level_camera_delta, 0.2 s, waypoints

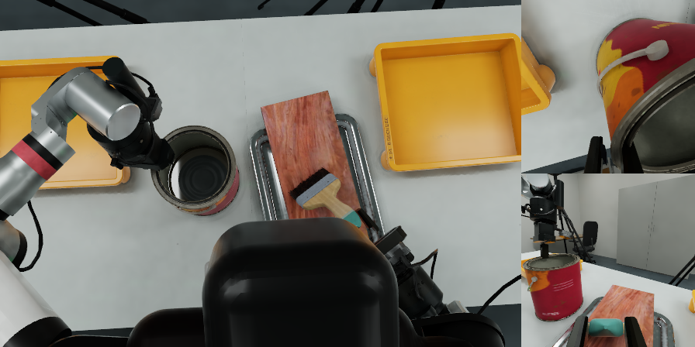R 177 947 57, -60 -15 79, 80 0 61, 33. L -218 968 175, 20 98 -2, 97 -20 -11, 10. Camera 1147, 0 99 16, 100 0 0

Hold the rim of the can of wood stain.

R507511491493500495467 L500500500500500500490
